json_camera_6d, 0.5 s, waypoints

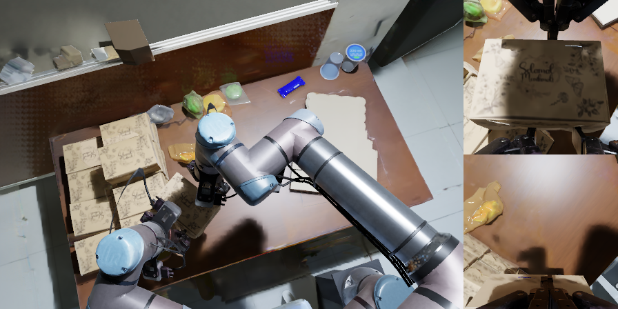R -70 92 934, -13 46 88, 80 58 -18, 0. L -148 195 905, 18 7 98, 80 57 -18, 45. Camera 1146, 0 -30 -95
{"right": {"position": [-0.070, 0.092, 0.934], "rotation": [0.589, -0.675, 0.443, 0.797, 0.576, -0.181], "gripper": 0.000}, "left": {"position": [-0.148, 0.195, 0.905], "rotation": [0.575, -0.817, -0.049, 0.799, 0.573, -0.181], "gripper": 0.045}}

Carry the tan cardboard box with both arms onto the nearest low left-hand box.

{"right": {"position": [-0.099, 0.109, 0.925], "rotation": [0.639, -0.635, 0.435, 0.755, 0.626, -0.195], "gripper": 0.000}, "left": {"position": [-0.183, 0.208, 0.900], "rotation": [0.625, -0.778, -0.065, 0.757, 0.624, -0.193], "gripper": 0.045}}
